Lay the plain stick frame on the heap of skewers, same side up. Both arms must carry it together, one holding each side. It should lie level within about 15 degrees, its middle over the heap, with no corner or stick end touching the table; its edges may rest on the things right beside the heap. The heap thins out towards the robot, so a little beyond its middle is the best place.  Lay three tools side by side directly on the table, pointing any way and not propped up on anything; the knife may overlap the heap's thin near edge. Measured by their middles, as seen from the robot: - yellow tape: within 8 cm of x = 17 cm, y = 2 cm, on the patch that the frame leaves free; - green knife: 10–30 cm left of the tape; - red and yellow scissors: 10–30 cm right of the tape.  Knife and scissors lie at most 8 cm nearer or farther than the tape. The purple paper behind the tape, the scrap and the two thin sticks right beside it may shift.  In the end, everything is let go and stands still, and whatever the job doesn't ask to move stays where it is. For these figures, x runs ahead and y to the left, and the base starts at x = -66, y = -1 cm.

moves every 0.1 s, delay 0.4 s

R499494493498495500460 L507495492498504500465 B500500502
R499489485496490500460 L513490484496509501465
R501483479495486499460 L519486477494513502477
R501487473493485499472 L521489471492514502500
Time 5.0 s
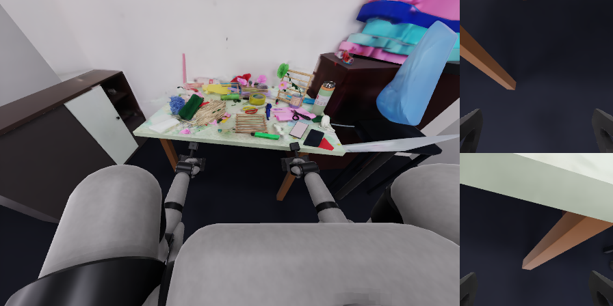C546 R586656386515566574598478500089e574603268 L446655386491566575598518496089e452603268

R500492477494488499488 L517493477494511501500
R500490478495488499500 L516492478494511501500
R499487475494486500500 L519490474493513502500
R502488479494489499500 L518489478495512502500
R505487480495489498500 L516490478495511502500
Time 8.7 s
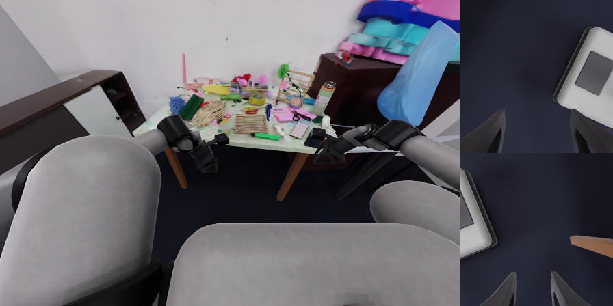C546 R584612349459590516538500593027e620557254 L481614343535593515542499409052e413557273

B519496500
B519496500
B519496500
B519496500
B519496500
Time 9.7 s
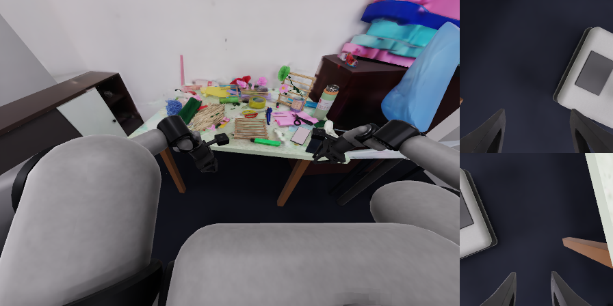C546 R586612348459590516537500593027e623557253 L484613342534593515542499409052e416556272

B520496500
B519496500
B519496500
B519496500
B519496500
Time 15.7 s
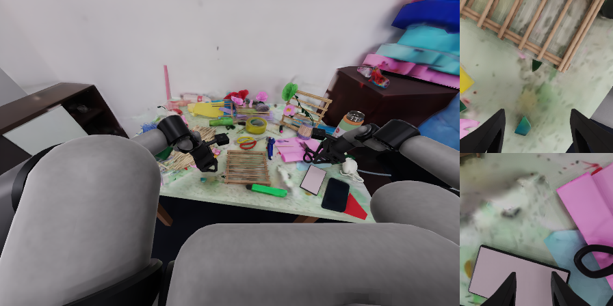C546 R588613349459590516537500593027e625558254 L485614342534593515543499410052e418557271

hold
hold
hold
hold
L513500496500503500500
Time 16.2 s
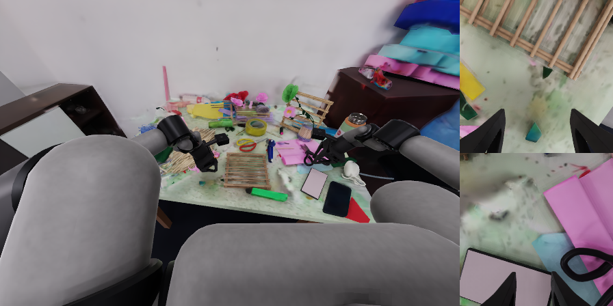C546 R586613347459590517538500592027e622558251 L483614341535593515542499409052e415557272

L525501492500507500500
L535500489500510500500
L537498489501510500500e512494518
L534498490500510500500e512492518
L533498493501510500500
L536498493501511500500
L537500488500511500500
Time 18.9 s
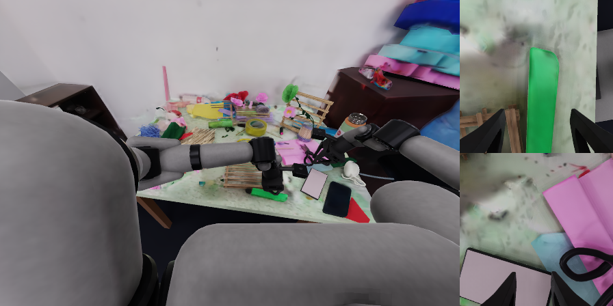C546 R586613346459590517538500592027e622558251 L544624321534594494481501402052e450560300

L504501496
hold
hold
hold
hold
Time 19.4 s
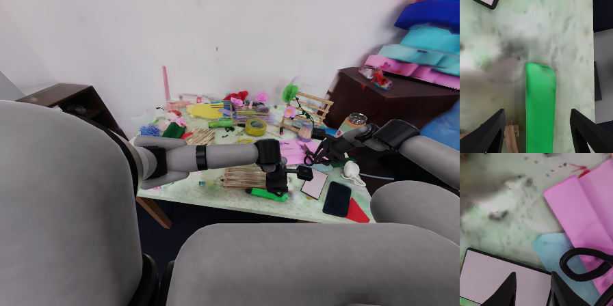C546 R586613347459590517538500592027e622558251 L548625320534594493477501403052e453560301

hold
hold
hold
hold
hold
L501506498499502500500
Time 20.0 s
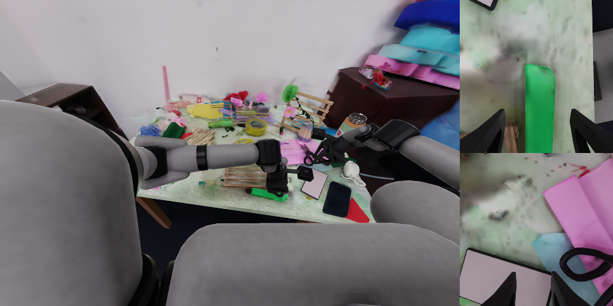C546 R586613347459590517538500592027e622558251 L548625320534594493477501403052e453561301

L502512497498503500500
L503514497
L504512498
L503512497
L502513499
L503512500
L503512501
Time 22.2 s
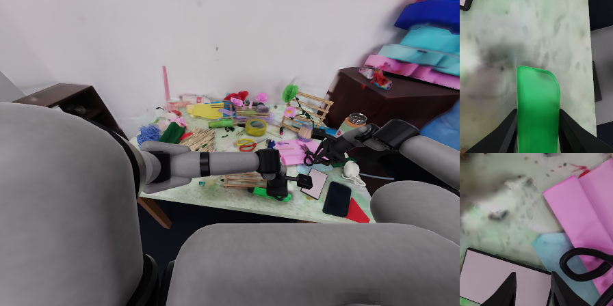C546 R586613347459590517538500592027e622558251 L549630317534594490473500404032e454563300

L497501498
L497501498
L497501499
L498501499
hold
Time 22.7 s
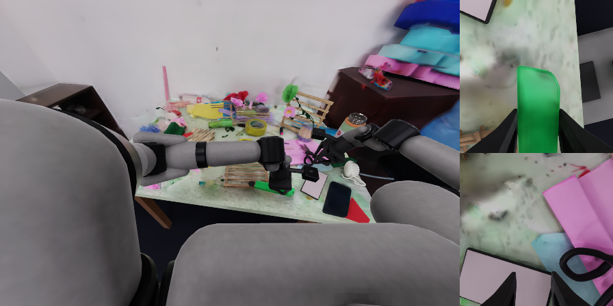C546 R586613347459590517538500592027e622558251 L549621317534594492473501404032e453558302

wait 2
L493500504499495500490
L486500508500490500490
L478500513501484500490
L475500515501481499490
L473501516500480499490
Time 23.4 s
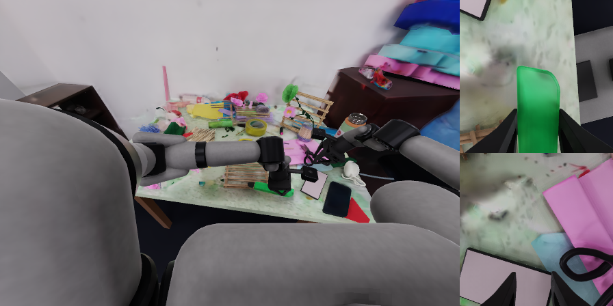C546 R586613347459590517538500592027e622558251 L548621316533594490475499403032e452559301

L471502515500480500490
L472502514501480500490
L473501514501480499490
L473502514500480499490e492523482
L472503514500480500490e493519485
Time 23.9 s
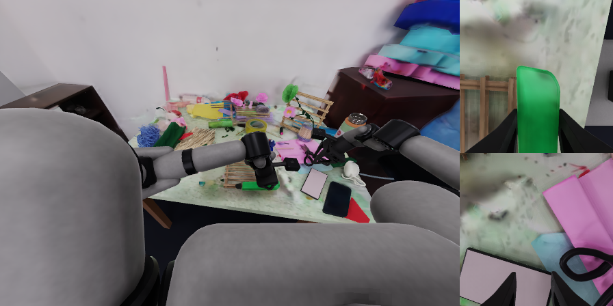C546 R586613347459590517538500592027e622558251 L536621323534594499504498400032e446566296

L472502515501480501490
L472501515501480500490
L471503516501480500490
L468505516500480501490
L470504514500480501490
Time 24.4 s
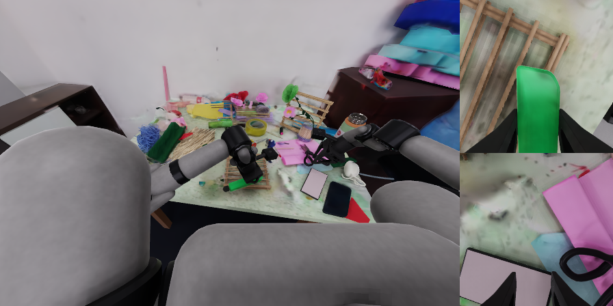C546 R586613346459590517538500592027e622557251 L522621331533594511538498408032e441577288

R501498500 L470501514501481500490
R502490504 L482496508500487502490
R501493503 L485494507500486502490
R498502498 L480492514501482501490
R499504498 L471495516500478501490
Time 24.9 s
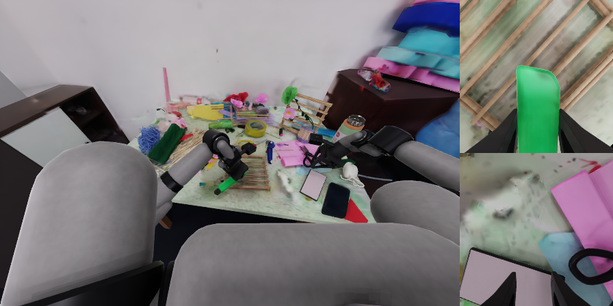C546 R587618345459590514537502593027e624558252 L509627339528593522567497426032e443587278

R499502500 L472496514499479501490
R499502500 L473495514500479501490
R497503499 L473494515501479501490
R498505499 L478496512501481500490
R499507499 L483498509500482500490
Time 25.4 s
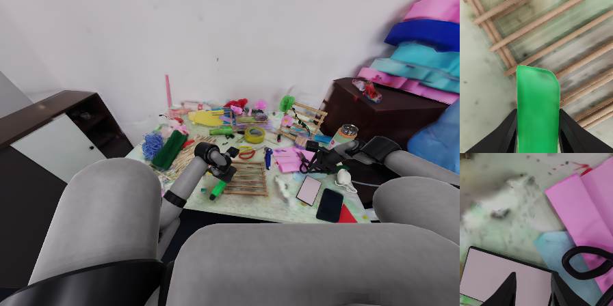C546 R585627346459590516538501593027e619561253 L494639345520594529586498448031e446598269

R499508498 L487510506500489501490
R498505498 L490518505500495500490
R499502500 L492521504
R500504500 L495521501
R500504499 L498515503e507502497
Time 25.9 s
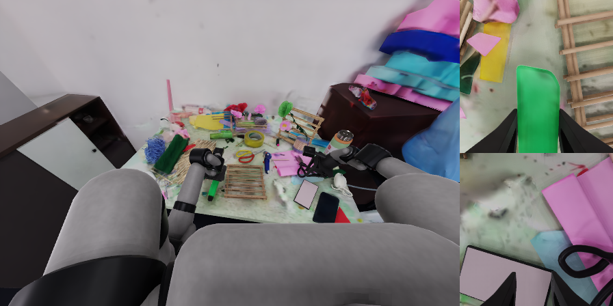C546 R588633346460590516539501592027e620564252 L486646352510594533597498477031e461604264

R500503499 L500513502e510503497
L502507501
L502502501
L500498502501500501519
L500497503501500501519
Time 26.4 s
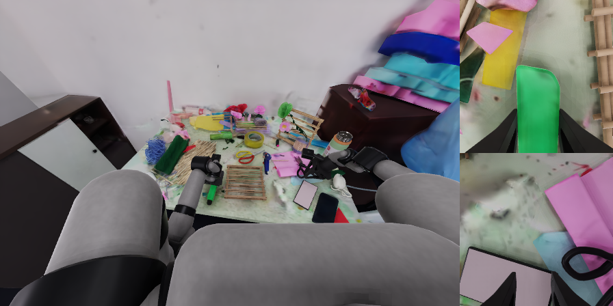C546 R588636346460590516538501592027e620565252 L483657352508594533598499479031e461604263

L500497503501500501518
L500498502
L500498501
L500498501
hold
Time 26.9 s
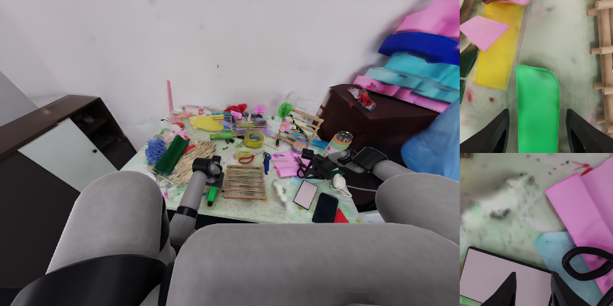C546 R588636346460590516538501592027e620565252 L484659352509594533598498479047e462605262

L500488501
L500477501
L500464501
L499458502
L498472502
L495489502e502490500
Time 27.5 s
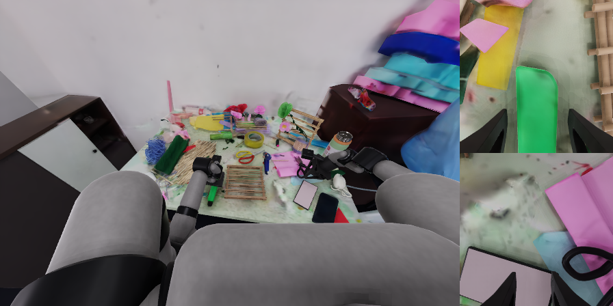C546 R588636346460590516538501592027e620565252 L484657352509594533598499479049e462605263

L494500498e504493497
R499496501 L500500495
R500497501 L502498498
L501500498
R500502499 L498500499
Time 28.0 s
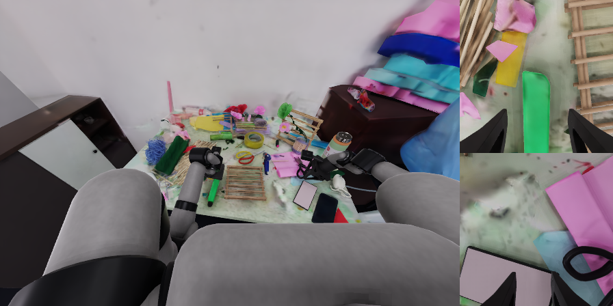C546 R590637348460590516538501593027e622565255 L486645355507593535598500480049e466603267

L498500499
hold
R495502492499499499500 L505501498500504500479
R491503485499499497500 L511501497500509499479
R485503476498497495500 L520500497501516499488
R485506469497497494500 L521498499502518499500
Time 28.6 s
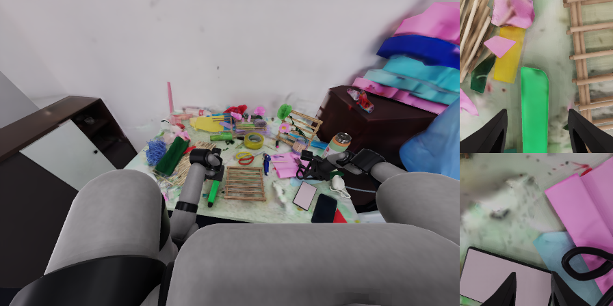C546 R590637348460590516538501593027e622565255 L486646355508594534598499480049e465603266

R481506467497496494500 L523499498501519499500
R481507465497496493500 L521500497501519499500
R489505476498498496500 L512499499501512499500
R490504477498498495500 L512498499501512499500
R488504474498497493500e504485503 L518500498501516498500
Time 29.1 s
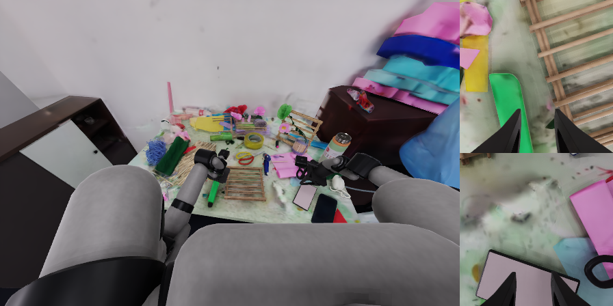C546 R583638340465593514534498594027e623563252 L495647353516593532591498459027e458600268

R486503478498497496500e503486505 L515499498500512499500
R488504478498497495500 L510498501501511500500
R487502478499497493500 L517499499501515499500
R484501480498497496500 L514498499501512499500
R488499486499497494500 L510498501501512500500
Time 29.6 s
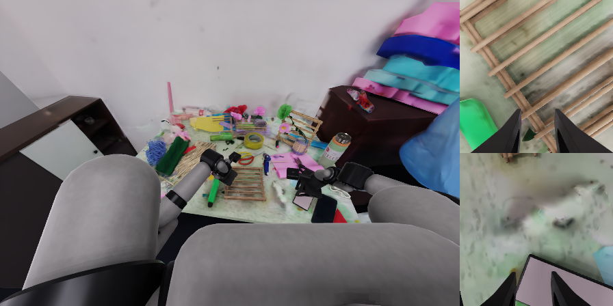C546 R576640329472595511529497596027e625559251 L504647351526592528579496438027e449592273

R487497489502496491500e494492517 L516499500502516500500
R483498487500497496500 L514499499501512500500
R484496495501497495500 L513497501501511499500
R481498492501497492500 L517499500501516499500
R476501484497497498500 L515498498501513499500
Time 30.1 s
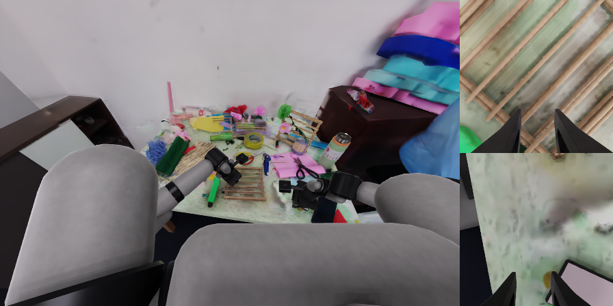C546 R569644315482598505523500597027e625555254 L512648349533592522562496422027e445585280

R475500489499497498500e489508514 L513497500501512500500
R477501490500497494500e485508522 L519498499501516499500
R478500491500498497500 L516497499501512499500
R478499499501498497500 L517496500502512498500
R478502495501498494500 L520498498501516499500
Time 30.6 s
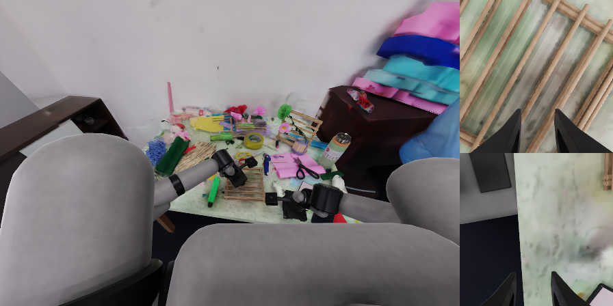C546 R559646307490599502518500598027e620561258 L519648347537591515543497410027e444578286

R474502490498497497500 L516499497500512499500
R477500495499497497500e482508522 L515496501501510499500
R484501500500498495500 L514498499501511499500
R479501495499498497500 L515499497501512499500
R483500496499499498500 L513497498501509499500
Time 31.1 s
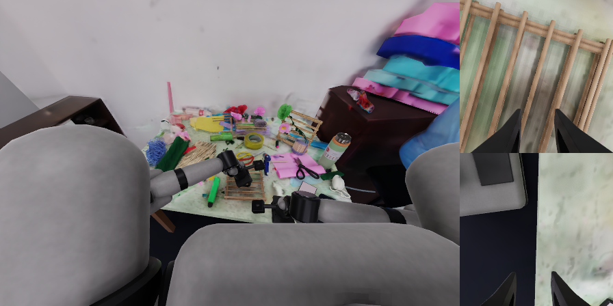C546 R547647302497600501513499599027e613566267 L527649346541591507521498402027e447573291

R489501497499499497500 L509498499500507499500
R491501497 L508498499500507499500
R491500497499499498500 L507499498500506500500
R493501496 L507499498500505500500
R493501496498499498500 L507498499500505500500
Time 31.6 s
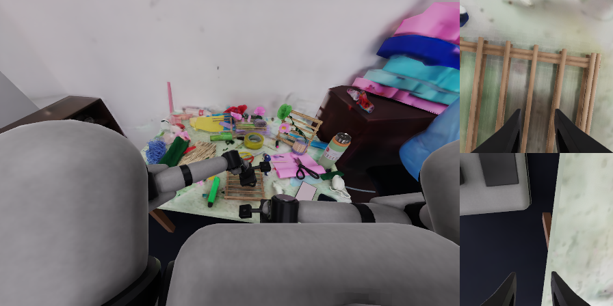C546 R539648300502600500510499600027e605571275 L532649345543590502507499400027e449571294

R495501497 L506499499500505500500
R494500498500499497500 L506499498500505500500
R497499499 L505499498500504499500
R499498502 L503498498
R502499500
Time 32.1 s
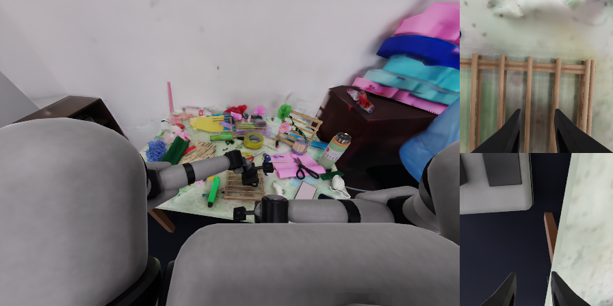C546 R535649299505600499508501600027e600572279 L535649345544590499498499400027e451570295

R502500498
R502500498
R502499499
R502499500
hold
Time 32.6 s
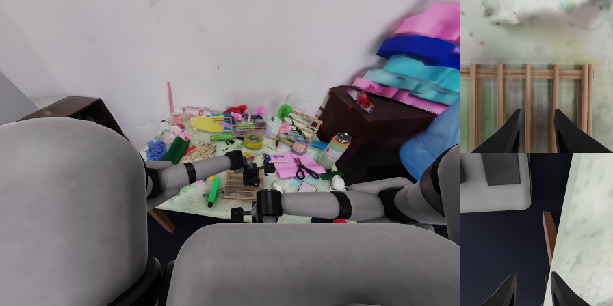C546 R533649299507600500507500600027e597571283 L537649345544590498495500400027e452570296

hold
hold
hold
B505501500
B510503500
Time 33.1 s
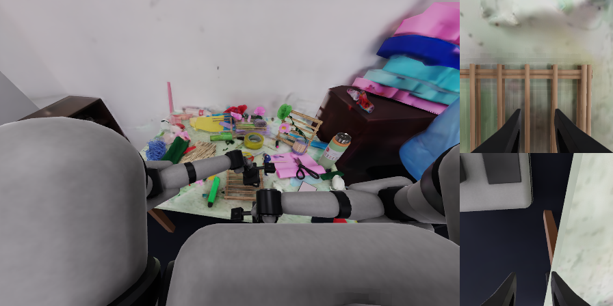C546 R533649299507600499507500600027e597570284 L537648345544590497494499400027e452570296

B514504500
B517506500
B518506500
B518507500
B518507500
B518507501
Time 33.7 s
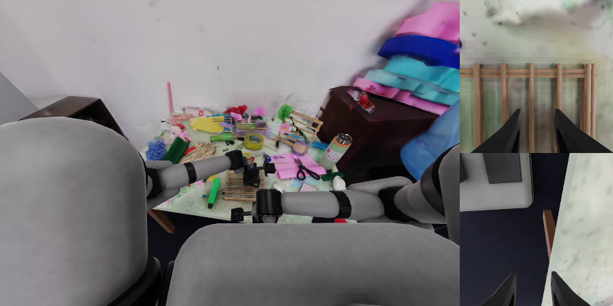C546 R533649299507600499507501600027e597570284 L537649345544590497494499400027e452570296

B518507501
B518506500
B518506500
B518506500
B518506500
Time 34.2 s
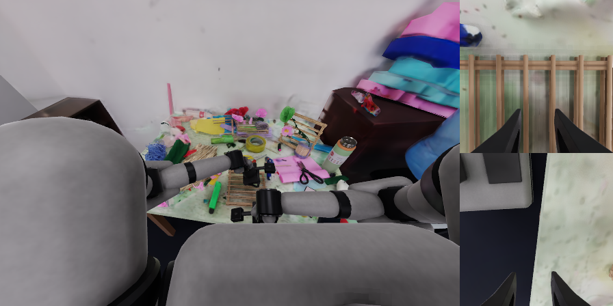C546 R526652298507600499508501600027e590573283 L530651344544590496493499400027e445573296

B518507500
B518507500
B518507500
B518507500
B518506500
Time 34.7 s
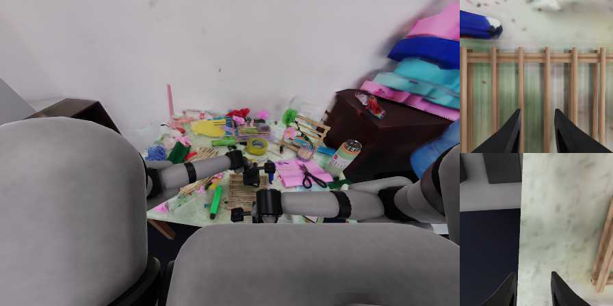C546 R531652298507600499506501600027e595573284 L534651344544590497495499400027e450573295

B518506500
B518506500
B518507500
B518507500
B518507500
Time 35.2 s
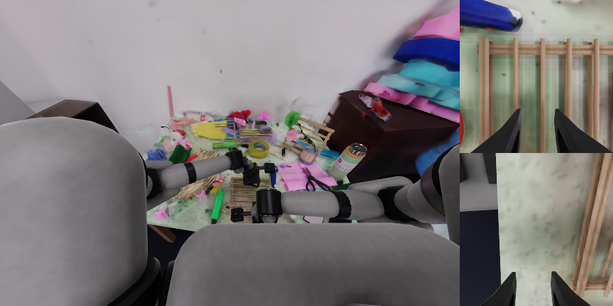C547 R527651293507600499507501600027e591572278 L530650338544590497494499400027e445572290

B518507500
B518506500
B518506500
B518506500
B518507500
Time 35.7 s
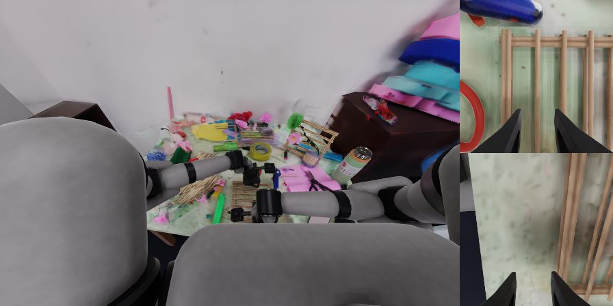C546 R528653297507600499507501600027e592574283 L532652343544590497494499400027e447573294

B518507500
B514505500
B509503500
B505502500
hold
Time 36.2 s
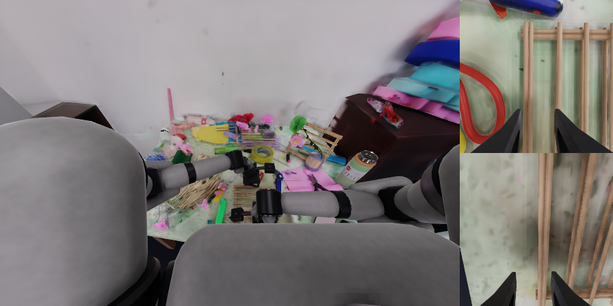C546 R533647297507600499507501600027e597568282 L537646343544590497494499400027e452567294

hold
hold
hold
R498507499 L499507499
R496514497500501500500 L497514498500501501500
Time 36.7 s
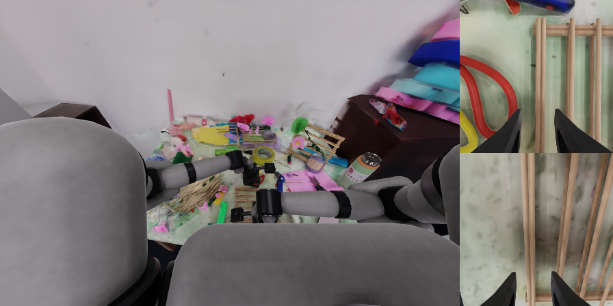C547 R531655295507600499506501600027e595576282 L534654341544590497496499400027e450576291

R495517497 L496519497
R493517496 L499518495
R495514500 L502516495
R497513501 L502515497
R497513501 L501515498
R497513501 L501514499
R497508500e497499502 L502508500
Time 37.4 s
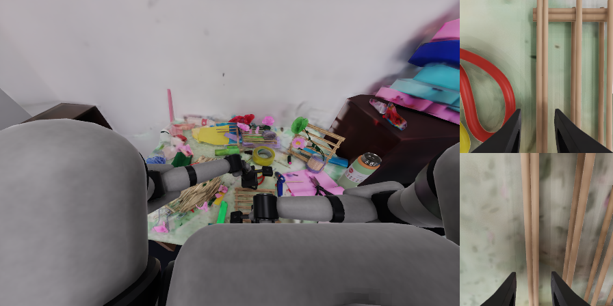C547 R531662295509600499506501600027e593580281 L532660341543590497495499400027e451577291

R497502501e499497504 L502503500
R498500500499500501472 L502499502502500499473
R498499503501500501472 L502499502502500499473
R498500500500500501485 L501500501501500500486
R500500500500500500490 L501500500500499500491
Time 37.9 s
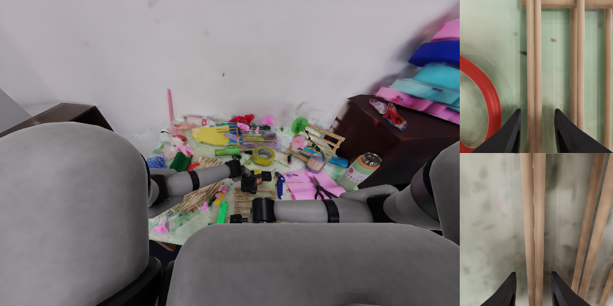C547 R531667294509600499507500600027e592582280 L532667340543590496494498400027e453580290

R500499500500500500490 L500500501500499500491
R500500500500500500490 L500500500500500500491
R498489500 L498490501
R496479501 L495479502
R491464503 L493464503
R488457503 L490457504
R491472502 L493471503
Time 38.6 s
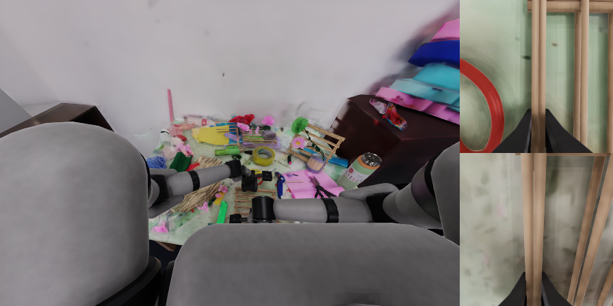C547 R530667294508600499507501600010e592581281 L533666340543590496493499400010e453580290

R496488503 L497488503
R498497501
R498499498 L500500498
R498499498
R499499498
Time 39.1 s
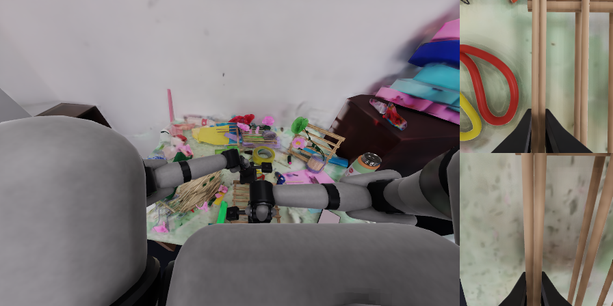C547 R528654296508600500506500600010e591575286 L530653342543590498494501400010e447573291

R499499498
R499499498
hold
hold
hold
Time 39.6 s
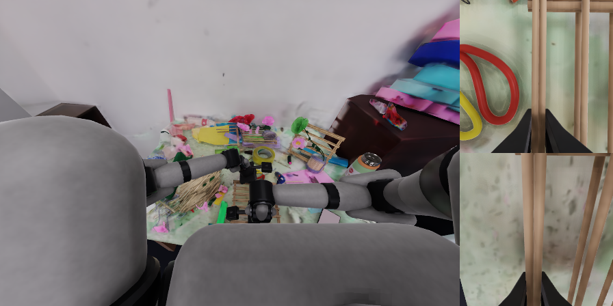C547 R527653296508600499507500600010e591575286 L530653342543590497493500400010e447573291

R496499504500497500490 L491499505500496500491
R492499509500494500490 L482498510501493500491
R488498516501490501490 L473497515502490500491
R487498520501488500490 L469496518502488499491
R489498519501490500490e481468523 L473496517502490499491
R488498520502490500490e479469521 L472496517502489500491
R488498521502488500490 L470496518502488500491
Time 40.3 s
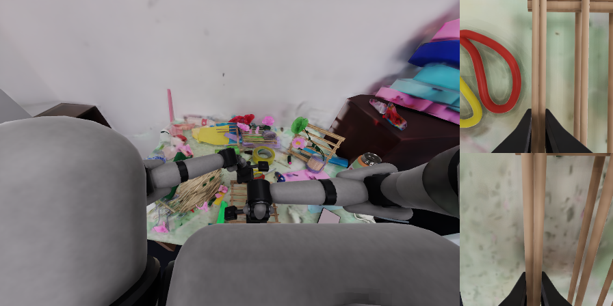C547 R525654297508600499501501600010e589572289 L526653343543590499499499400010e445573290

R488498520502489500490 L471496516501489499491
R487498521502489500490 L471496516502489499491
R487498522501488499490 L469496516502488500491
R487498521501488499490 L470496515502488500491
R487498523502488500490 L471496515502488500491
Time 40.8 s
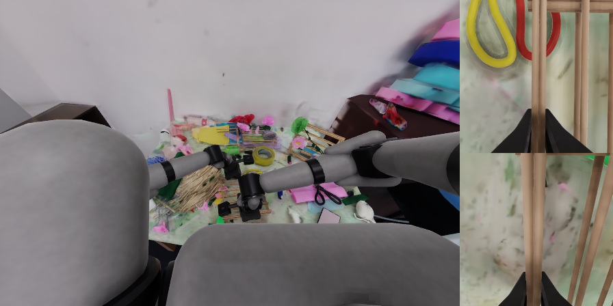C547 R519653306507600502483500598010e579558299 L511652351543590508518500402010e439572286

R488499524502488500490 L468497515502487500491
R488498522501489499490 L470498514501489500491
R486497523501488499490 L470496514501489500491
R486498525501487499491 L467497514501487500491
R488499523502488499491 L470498513501488500491
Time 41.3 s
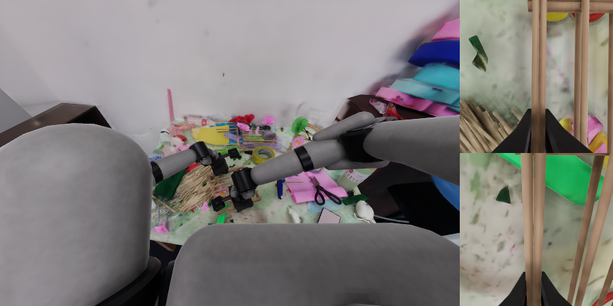C547 R512653316506600504464498593010e571550303 L495651358540590518537502407010e433572282

R487499524502488499490 L470498512501488500491
R486499526501487499490 L468498512501487500491
R486498525501488499490 L469498511501487500491
R485498526502488499490 L470497512501488500491
R484498528502487499491 L467498513501487500491
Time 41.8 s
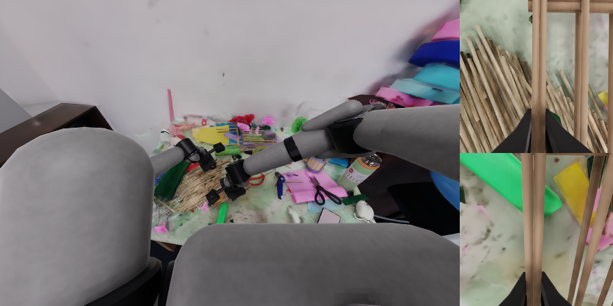C547 R505653325504600506448497585010e563545305 L481650364536590526553503415010e430571280

R485498526501488499490 L470497511501487500491
R487499524501488500490 L473498508501487500491
R488499524501488500490 L474499507501487500491
R490507517501493499490 L482509505501492500491
R493516509 L490517504
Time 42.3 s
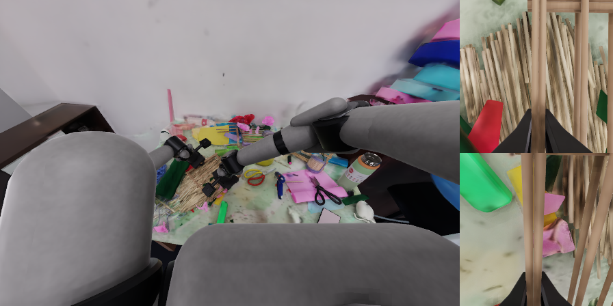C547 R497653337503600509430496572010e556544306 L465650370530589534570504428010e429573278

R498520503 L497522501
R500519500 L500521499
R501517500 L501517499
R502515500 L500516498
R502508501 L501510499
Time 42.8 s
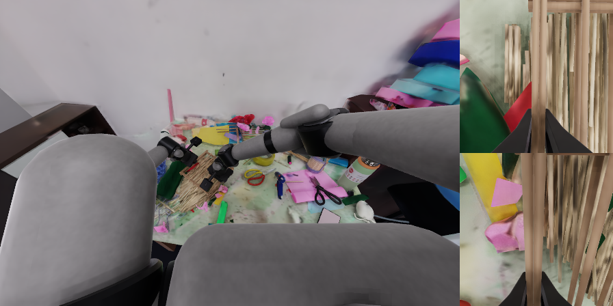C547 R491656347502599511420495560010e549548305 L454652374524588540580505441010e429575277

R502504501 L501505499
R502502501500500500519 L501503498499500500519
R502502501500500500519 L501503498499500500519
R503502501501500500516 L502502499500500500516
R502501501
